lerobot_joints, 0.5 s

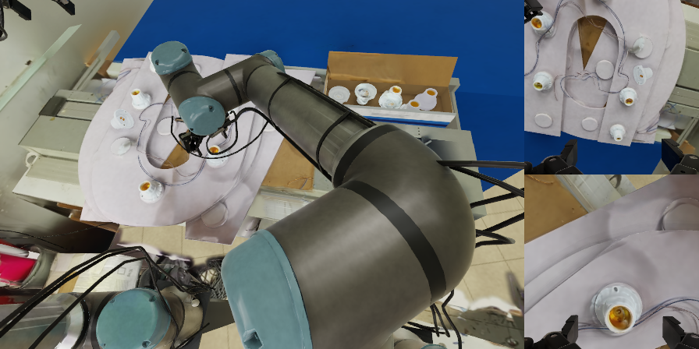R joints 129 -56 75 -109 -90 -10, 469 266 127, 1 0 -100, -76 65 -1, 88. L joints 102 -93 79 -101 -90 -1, 521 526 484, 41 9 -91, -22 98 0, 88. Camera 78 -7 752, 44 15 -89, 17 -98 -8
{"right_j1.pos": 128.9, "right_j2.pos": -56.4, "right_j3.pos": 74.7, "right_j4.pos": -108.6, "right_j5.pos": -90.3, "right_j6.pos": -10.3, "right_grip.pos": 100, "left_j1.pos": 101.7, "left_j2.pos": -92.9, "left_j3.pos": 78.8, "left_j4.pos": -100.7, "left_j5.pos": -89.8, "left_j6.pos": -0.7, "left_grip.pos": 100}

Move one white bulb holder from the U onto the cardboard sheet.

{"right_j1.pos": 128.9, "right_j2.pos": -54.1, "right_j3.pos": 75.9, "right_j4.pos": -111.8, "right_j5.pos": -90.3, "right_j6.pos": -10.2, "right_grip.pos": 84, "left_j1.pos": 101.7, "left_j2.pos": -92.9, "left_j3.pos": 78.8, "left_j4.pos": -100.7, "left_j5.pos": -89.8, "left_j6.pos": -0.7, "left_grip.pos": 100}
